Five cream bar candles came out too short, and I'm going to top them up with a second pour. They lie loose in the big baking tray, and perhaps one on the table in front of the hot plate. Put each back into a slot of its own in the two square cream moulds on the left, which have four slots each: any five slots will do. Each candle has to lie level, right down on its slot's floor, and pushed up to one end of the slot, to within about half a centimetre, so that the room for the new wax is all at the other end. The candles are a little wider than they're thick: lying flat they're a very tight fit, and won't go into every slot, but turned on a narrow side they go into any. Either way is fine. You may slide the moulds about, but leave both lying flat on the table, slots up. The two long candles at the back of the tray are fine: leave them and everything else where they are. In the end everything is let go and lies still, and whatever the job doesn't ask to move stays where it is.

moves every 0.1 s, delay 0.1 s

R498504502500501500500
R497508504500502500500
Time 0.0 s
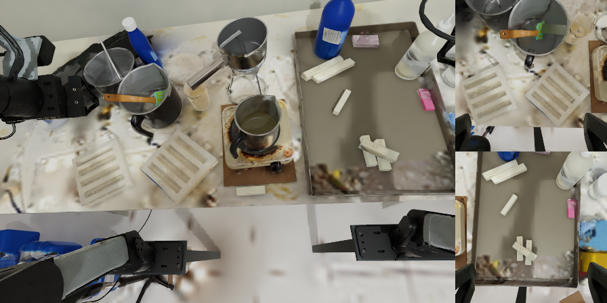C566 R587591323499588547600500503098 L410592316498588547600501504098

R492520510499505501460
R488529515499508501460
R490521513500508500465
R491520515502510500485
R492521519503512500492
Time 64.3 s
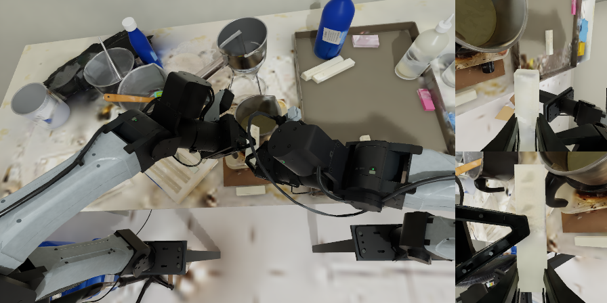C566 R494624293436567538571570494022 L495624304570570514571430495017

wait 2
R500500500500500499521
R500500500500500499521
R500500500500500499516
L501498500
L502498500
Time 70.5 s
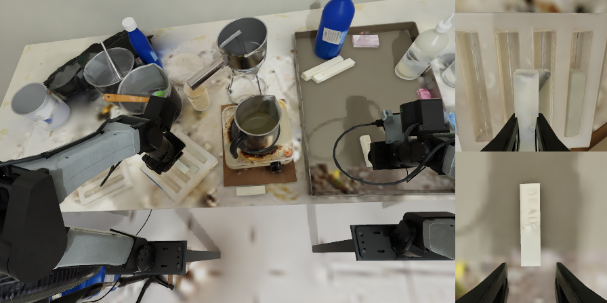C566 R577668308498595532600501504042 L435665311491599514566495575017

L491507488496497504490
L493503492497498503490
L496501495
L498501497
L498501497
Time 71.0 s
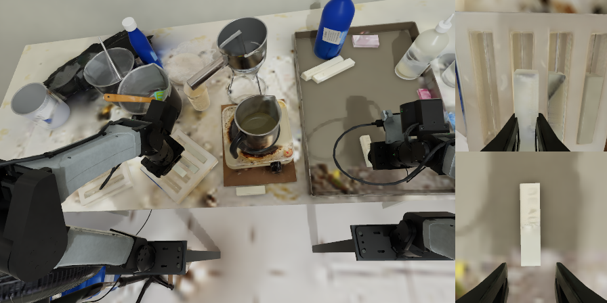C566 R577668308498595532600501504042 L433666309488598512564499577017

L499501497
L499500498
hold
hold
hold
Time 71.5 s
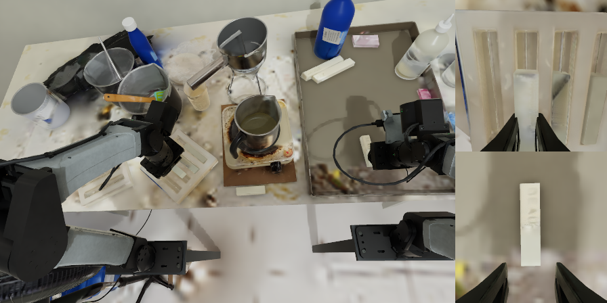C566 R577668308498595532600501504042 L433667308487599511564500577017

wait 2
R500504500500500500496 L501502501
R500508501 L501504501
R500510501 L500505501
R500510502 L500507501
R500508504 L500508502
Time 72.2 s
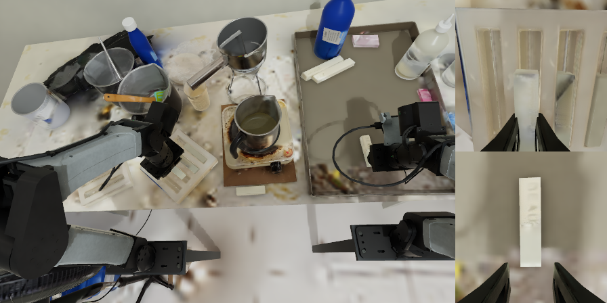C566 R577671307498595531600501504039 L432668307486599509563502577017

R500508504 L501509503
R500507504 L501508505
R500504504 L501506506503500499490
R500501504 L501504506503500499490
R500500503 L502502505503501499490
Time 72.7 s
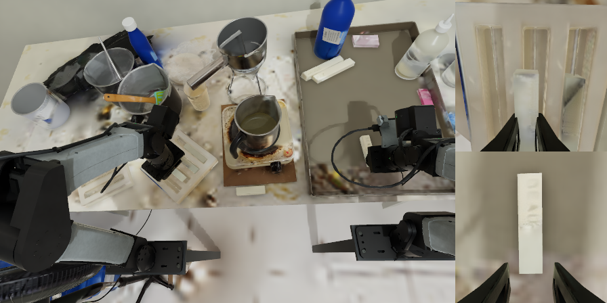C566 R577673308498595532600501504039 L432670307486599508563502578017

L502501505
L502501504
L502501504
L501501503
L501501502
